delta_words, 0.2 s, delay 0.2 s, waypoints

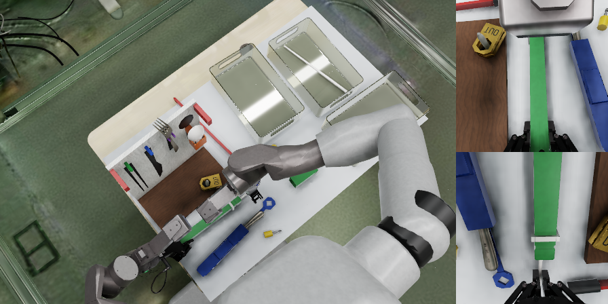R 59 1185 267, 10 99 4, -58 2 81, 3. L -112 1187 142, 52 76 38, 60 -1 -80, 23. Camera 1206, 0 95 31, 100 0 0

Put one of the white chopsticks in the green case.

R left 10 down 1 near 5 tipaway 0 close 3 L right 1 tipaway 0 close 23
